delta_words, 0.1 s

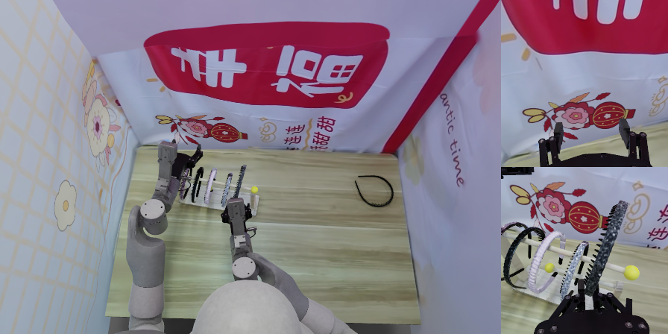R -52 1047 369, -14 39 91, 98 -4 17, 8. L -197 962 512, 19 27 94, 98 2 -20, 71. Camera 1258, 0 91 42, 100 0 0

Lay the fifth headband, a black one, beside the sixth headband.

R right 13 up 2 near 3 tipaway 0 close 8
